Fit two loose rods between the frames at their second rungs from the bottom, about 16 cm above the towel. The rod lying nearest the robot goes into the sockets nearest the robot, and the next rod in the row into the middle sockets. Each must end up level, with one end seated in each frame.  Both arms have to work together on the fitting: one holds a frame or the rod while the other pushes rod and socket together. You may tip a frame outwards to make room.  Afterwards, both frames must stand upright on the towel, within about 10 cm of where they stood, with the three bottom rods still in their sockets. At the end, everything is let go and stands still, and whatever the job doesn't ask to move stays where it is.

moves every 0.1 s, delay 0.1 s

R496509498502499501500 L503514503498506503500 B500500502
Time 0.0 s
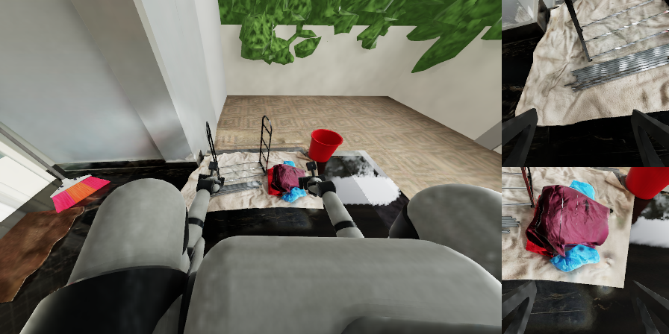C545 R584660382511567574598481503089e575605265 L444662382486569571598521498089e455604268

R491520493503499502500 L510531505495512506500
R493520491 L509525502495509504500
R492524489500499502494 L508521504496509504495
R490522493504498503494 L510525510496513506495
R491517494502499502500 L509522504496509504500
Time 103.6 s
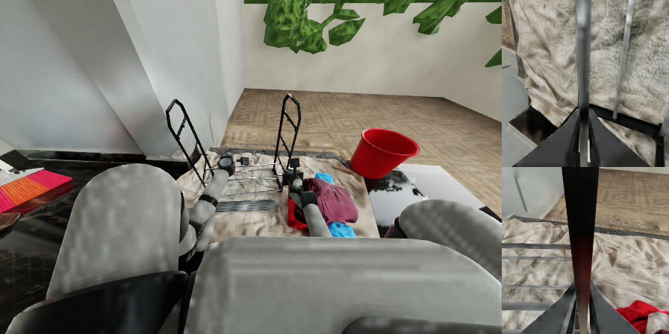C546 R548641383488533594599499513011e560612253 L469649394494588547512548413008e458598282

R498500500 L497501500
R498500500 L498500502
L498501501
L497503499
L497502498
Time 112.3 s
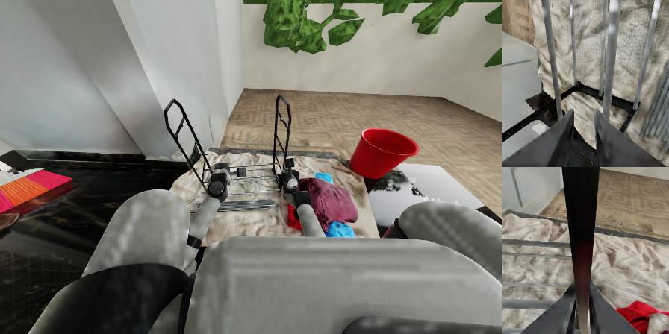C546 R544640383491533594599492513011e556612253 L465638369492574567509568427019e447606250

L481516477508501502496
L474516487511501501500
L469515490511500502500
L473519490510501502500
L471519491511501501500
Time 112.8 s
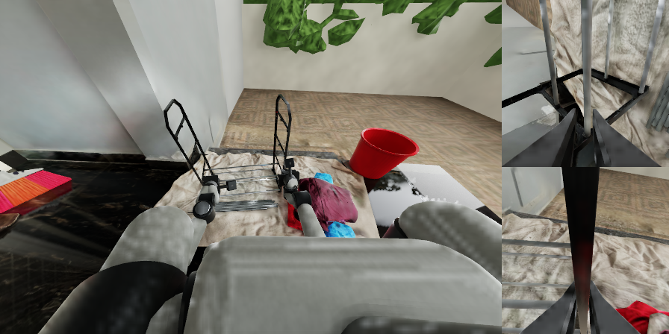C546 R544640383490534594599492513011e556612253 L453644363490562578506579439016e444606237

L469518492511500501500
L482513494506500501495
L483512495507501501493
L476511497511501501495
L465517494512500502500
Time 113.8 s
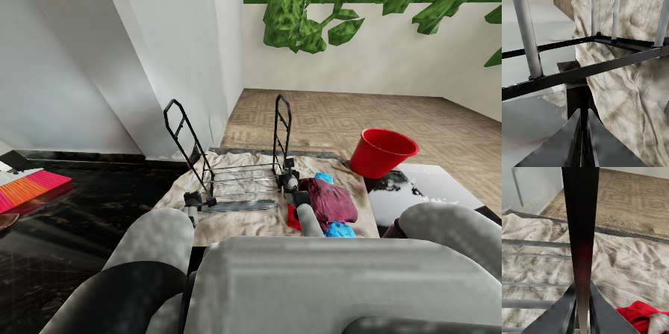C546 R543640383490534594599492513011e554613252 L427659359489536593502593464007e442605237

L504495521
L504496522
L504497513
L505498510
L505499509
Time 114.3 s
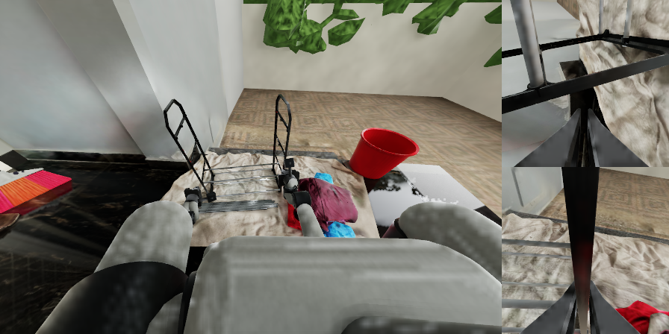C546 R543640383490534594599492513011e554613252 L427658366488535593503594465007e443606243

L505499510
L504497510e506504508
L505498510e507504507
L503499509
L500499509
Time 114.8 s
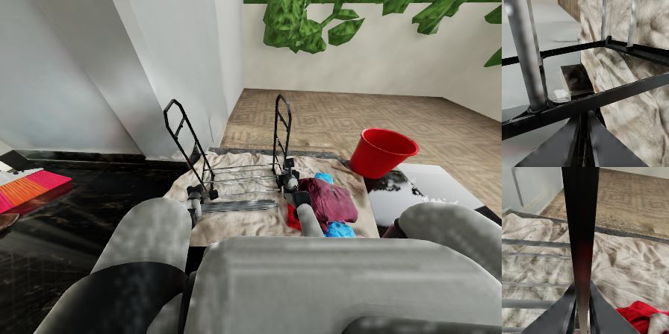C546 R543640383490534594599492513011e554613252 L429658370489534593503594466007e445606246

L502498506
L503499503
L502500501
L502500501
L502500501
L503500501
L502500501
L502500501
L502500501
L502500501
L502500501
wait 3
L505500501
L508500501500499499500
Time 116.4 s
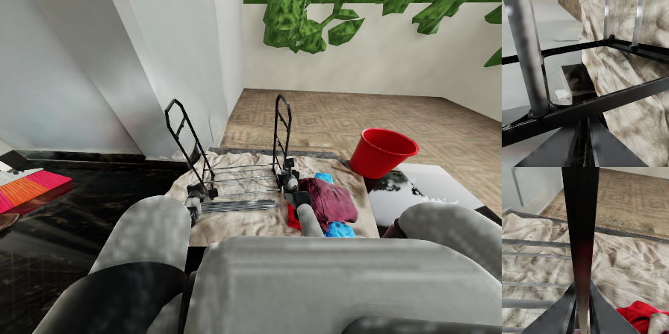C546 R543640383490534594599492513011e554613252 L429657372489534593502594466007e445607248

L512500501
L514499501
R501501500 L515500501
R502501500500500502490 L514499502
R502501500500499504490 L514500502
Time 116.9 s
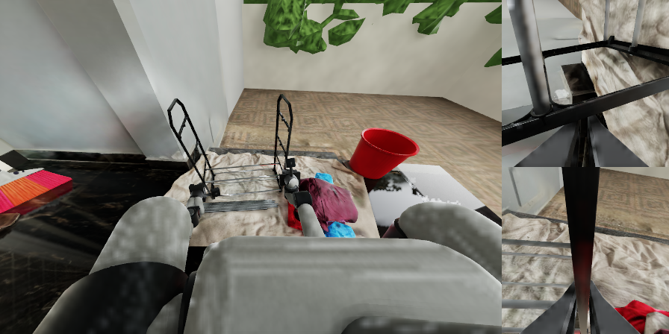C546 R546640383492534594599492512011e554613252 L432657372487534593503594466007e447607247

R502501500500499505490 L513499502
R501501500500498505490 L512499502
R500501500500498504490 L512499502
R499501500500498504490 L511499502
R499501500499498505490 L512499502
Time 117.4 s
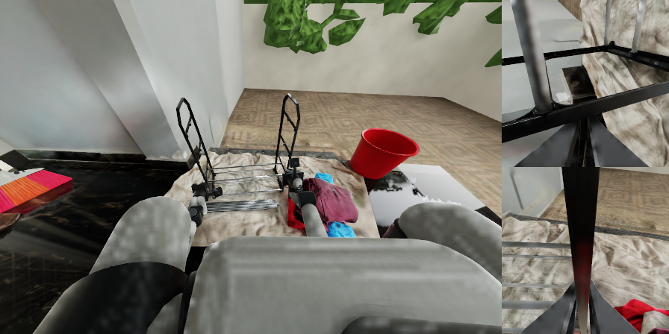C546 R549640383489534594599497512011e555613252 L435656372487534593503594466007e448608247

R497501500500498504490 L510499501
R495500500 L508500501
R493500500 L507500501
R493501500 L507500501
R494500500 L507500501
R493501500 L506500501
R493501499 L506501500
R493500500 L506500500
R493500500 L506500501
R493500499 L506500501
R493500499500497501490 L506500501
R493500499500496501490 L506501501
R493500500500495501490 L506501501
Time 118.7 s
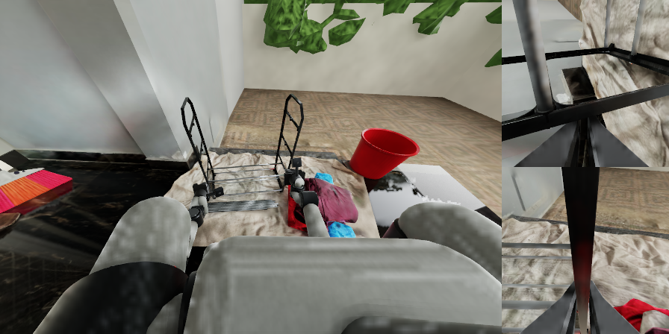C546 R550640383488534593599499513011e555613252 L436656372487534593503594466007e448608247

R493500500500495502490 L506501500
R493501500500495502490 L506501500
R492500500500496502490 L505501500
R492500500 L505500501
R492500500 L505500501
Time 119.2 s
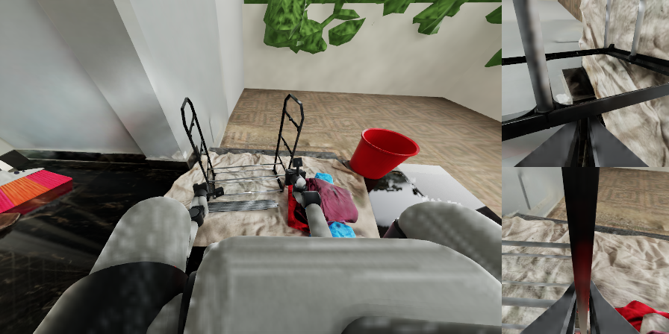C546 R550640383484534593599499517011e557613252 L436656372487534593503594466007e448608247

R492500500 L505500501
R492500500 L505500501
R492500500 L505500500
R492500500 L505501500
R492500500 L505500501
R494500500500499501490 L504500501
R496501500 L502500500
R499501500 L501500500
R501501500500500500490 L499500500
R500501500500500500534 L493500500
R499501500500500500534 L488501499
R499500501500500500528 L485501494
R499497502501500500508 L481500491
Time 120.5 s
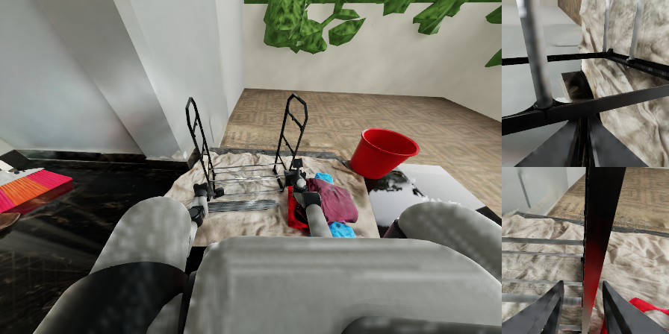C546 R550642383484535592599500517043e557613250 L436656372490535593504594466007e447608246

R501495490 L486500481501498501513
R503495478 L492502473500499500513
R504497473 L494504469500499500521
R502499477 L493505472499499501514
R502496483 L494503477500499501507
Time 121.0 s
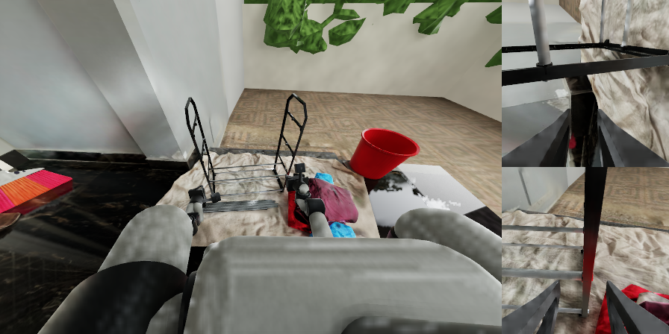C546 R552643373484536592599500517043e558614243 L434656362490534594504594466031e446607238

R501494492 L494501487
R500495493 L493501489500498501514
R501494493 L494500489500498501514
R501494493 L492500488500498501508
R502495494 L492502489
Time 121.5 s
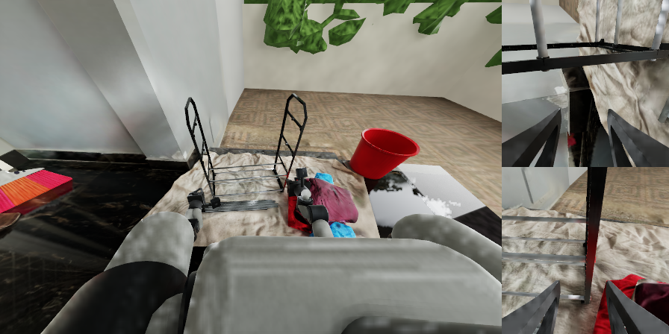C546 R552643367484536592598500517043e558614237 L435656356490534594504594466044e446607232

R502494495 L492501490
R503494496 L493500491
R502493496 L492501491
R502493498 L492501493
R501493500 L492500496
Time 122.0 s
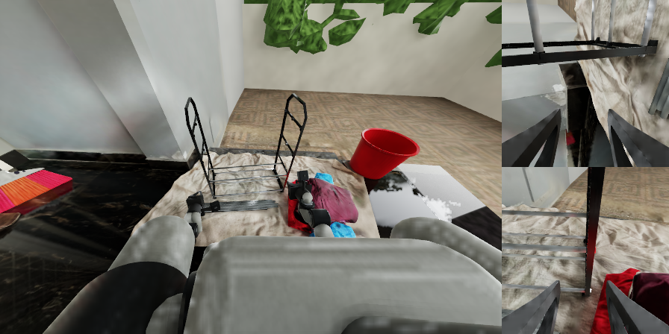C546 R552643364484536592598500517043e559613234 L435657353490534593504594466044e447607229

R501493502 L493499498
R501492503 L493499498
R502492503 L492499498
R501492504 L492500498
R501496503 L492499499
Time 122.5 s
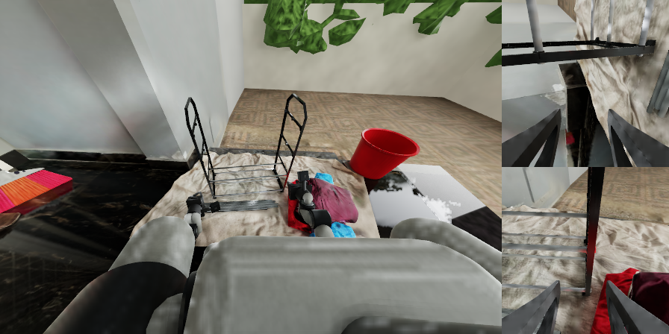C546 R552642364484536592598500517043e559613233 L435657352490534593504594466044e447606228

R501497502 L492500499
R500496502 L492500499
R501496503 L492500499
R501497502 L492500499
R500497502 L492500499
R500496503 L494500499
R501497502 L497501499
R501496502 L498501499
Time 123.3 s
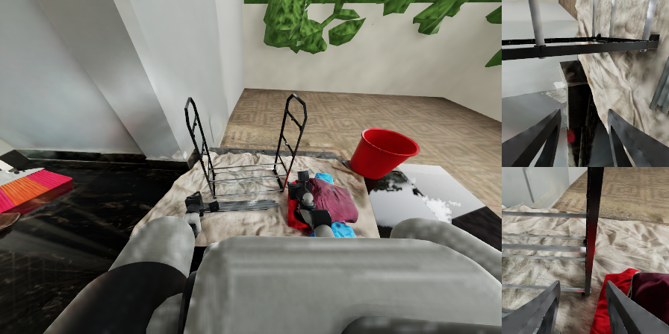C546 R552642364484536592598500517043e559613233 L433656352489534593504594466044e446606228

R500496502 L498501499
R500497502 L498501499
R501497502 L499501499
R500497502 L499502499
R500496503
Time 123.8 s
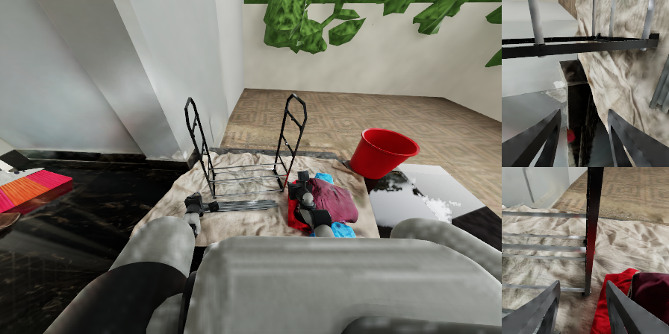C546 R552642364484536592598500517043e559613233 L433656352489534593504594466044e446606228

R500496502
R500497502
R501496503
R501497502
R500496502
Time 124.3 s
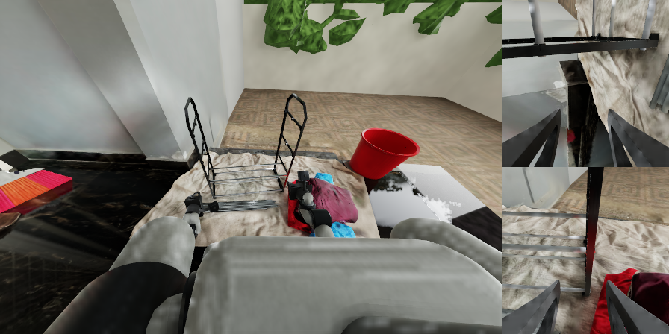C546 R552642364484536592598500517043e559613233 L433656352489534593504594466044e446606228

R500496503
R501497502
R500497502
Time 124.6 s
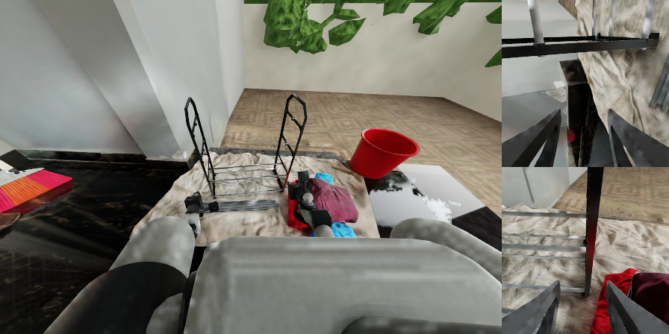C546 R552642364484536592598500517043e559613233 L433656352489534593504594466044e446606228

R500496502
R500497502
R500497502
R500497502
R501497502
R500497502
R500497502
R501497502
done
